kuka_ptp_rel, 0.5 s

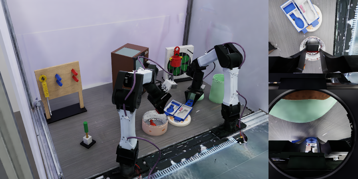R joints -5 107 65 -58 -14 56, 264 -258 28, -14 25 -96, -88 -48 0, 38. L joints -47 90 69 -43 26 42, 200 15 125, -6 -59 -81, -100 9 0, 48. Camera -624 606 853, 75 -40 -52, -47 -88 0

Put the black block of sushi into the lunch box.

R: GRIP(0.0)
L: PTP_REL {A1 -0.96, A2 2.70, A3 -6.82, A4 11.23, A5 -0.87, A6 -0.81}
L: GRIP(4.1)
